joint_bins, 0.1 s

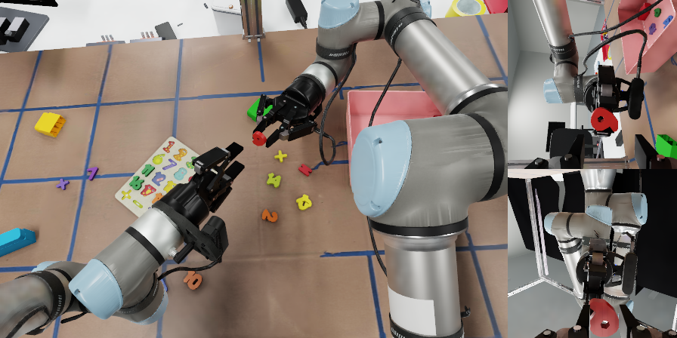R joints 95 -30 46 -1 -47 -9, 502 -16 252, -76 62 20, -63 -78 2, 27. L joints -99 -106 -145 56 60 91, 454 33 268, 75 -62 -22, -24 5 -97, 48. Camera 186 -21 808, 41 4 -91, -4 -100 -6

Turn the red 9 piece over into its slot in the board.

128 128 127 128 128 128 0 128 128 128 128 128 128 140
